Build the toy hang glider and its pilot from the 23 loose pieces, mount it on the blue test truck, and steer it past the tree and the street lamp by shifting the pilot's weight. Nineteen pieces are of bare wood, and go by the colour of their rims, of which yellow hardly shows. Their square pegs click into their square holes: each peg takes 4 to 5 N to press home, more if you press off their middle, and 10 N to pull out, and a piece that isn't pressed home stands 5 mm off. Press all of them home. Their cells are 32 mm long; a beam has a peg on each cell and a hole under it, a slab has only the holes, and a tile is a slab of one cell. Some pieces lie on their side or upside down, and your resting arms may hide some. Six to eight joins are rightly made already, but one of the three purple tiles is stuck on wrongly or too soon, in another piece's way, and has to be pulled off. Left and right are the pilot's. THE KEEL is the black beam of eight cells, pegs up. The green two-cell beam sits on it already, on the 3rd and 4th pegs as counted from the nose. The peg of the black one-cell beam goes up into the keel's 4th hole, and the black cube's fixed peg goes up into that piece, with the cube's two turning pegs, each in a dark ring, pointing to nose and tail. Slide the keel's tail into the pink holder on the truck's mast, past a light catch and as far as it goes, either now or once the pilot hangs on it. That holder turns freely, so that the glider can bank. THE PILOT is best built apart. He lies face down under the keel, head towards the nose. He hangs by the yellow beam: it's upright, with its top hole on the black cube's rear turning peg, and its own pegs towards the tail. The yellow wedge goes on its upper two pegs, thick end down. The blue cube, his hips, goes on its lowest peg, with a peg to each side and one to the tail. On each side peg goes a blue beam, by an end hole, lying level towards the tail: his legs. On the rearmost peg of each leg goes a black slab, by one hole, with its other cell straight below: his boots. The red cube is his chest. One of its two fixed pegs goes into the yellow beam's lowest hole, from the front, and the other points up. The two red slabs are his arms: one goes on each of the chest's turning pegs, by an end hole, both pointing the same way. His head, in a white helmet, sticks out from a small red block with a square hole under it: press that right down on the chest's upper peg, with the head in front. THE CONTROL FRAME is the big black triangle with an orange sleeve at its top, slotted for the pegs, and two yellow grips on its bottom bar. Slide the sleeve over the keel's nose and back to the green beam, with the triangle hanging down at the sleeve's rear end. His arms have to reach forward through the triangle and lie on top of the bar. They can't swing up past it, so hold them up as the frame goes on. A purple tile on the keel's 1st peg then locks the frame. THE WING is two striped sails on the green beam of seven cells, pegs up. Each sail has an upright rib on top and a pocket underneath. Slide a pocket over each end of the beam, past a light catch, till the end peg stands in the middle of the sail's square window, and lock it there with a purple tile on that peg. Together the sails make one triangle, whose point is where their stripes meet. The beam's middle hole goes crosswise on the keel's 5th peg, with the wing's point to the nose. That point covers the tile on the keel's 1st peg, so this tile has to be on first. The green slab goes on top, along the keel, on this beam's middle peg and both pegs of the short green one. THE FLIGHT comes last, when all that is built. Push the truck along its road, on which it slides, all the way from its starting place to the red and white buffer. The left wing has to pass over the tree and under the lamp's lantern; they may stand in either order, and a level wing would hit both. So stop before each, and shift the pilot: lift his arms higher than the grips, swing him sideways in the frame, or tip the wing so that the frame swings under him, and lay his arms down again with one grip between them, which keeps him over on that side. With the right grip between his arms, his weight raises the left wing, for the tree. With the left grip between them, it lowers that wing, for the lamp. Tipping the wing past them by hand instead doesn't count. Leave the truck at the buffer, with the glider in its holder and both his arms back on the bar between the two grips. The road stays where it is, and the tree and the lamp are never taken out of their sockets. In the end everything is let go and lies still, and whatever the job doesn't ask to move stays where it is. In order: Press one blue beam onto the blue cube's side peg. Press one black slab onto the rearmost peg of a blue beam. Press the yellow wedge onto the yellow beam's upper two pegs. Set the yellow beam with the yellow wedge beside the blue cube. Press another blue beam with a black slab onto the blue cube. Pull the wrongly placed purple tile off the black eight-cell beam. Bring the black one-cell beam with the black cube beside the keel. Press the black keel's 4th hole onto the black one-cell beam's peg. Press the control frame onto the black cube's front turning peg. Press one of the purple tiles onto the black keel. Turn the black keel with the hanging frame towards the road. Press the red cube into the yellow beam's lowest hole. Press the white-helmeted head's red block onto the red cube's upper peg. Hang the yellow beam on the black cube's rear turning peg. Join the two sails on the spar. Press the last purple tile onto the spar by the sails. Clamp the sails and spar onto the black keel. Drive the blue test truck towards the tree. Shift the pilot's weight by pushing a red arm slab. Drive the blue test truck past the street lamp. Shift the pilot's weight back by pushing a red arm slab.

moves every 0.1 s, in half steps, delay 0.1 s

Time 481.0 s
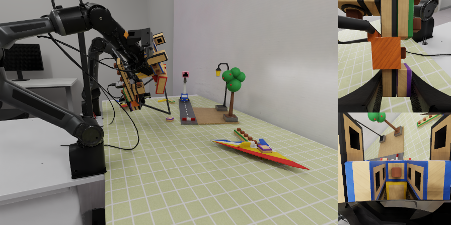C517 R480513418549561562513566426031 L461556443513537408402519493032

R467512524478468509490
R477512517488480507490
R490510507492492506490
R496508504496498506490
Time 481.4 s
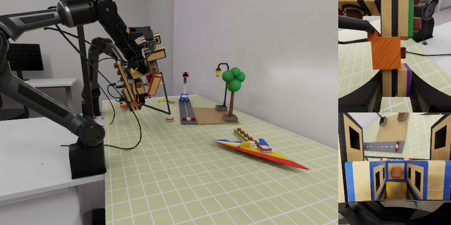C517 R476513421537569562524558422031 L461556443513537408402519493032

R498506502
R496508502
R496508502
R496506502
R496506502
R496506502
R496506502
R496506504
R496506502
R498506502
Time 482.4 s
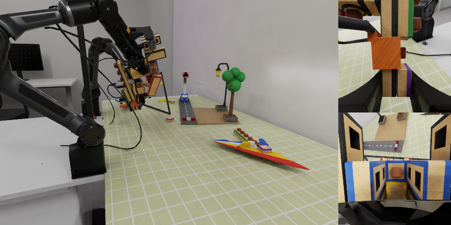C517 R476514421537570561524557421031 L461556443513537408402519493032

R498504502
R498504502
R498504502
R496504502
R496504502
R498504502
R498504502
R498504502
R498504502
R498504502
R498504502
R498504502
R502500502505510510490
R506496500511520517490
R510494501521534527490
